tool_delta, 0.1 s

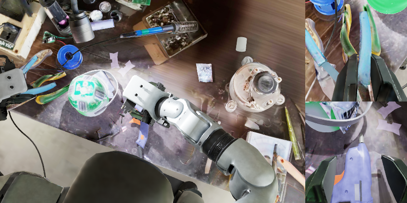R -34 981 158, -56 76 32, 52 1 86, 53. L -274 978 170, 60 79 16, 28 -1 -96, 13. Camera 1017, 0 99 15, 100 0 0

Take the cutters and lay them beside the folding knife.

R500501502500500500501 L498501503499499501487
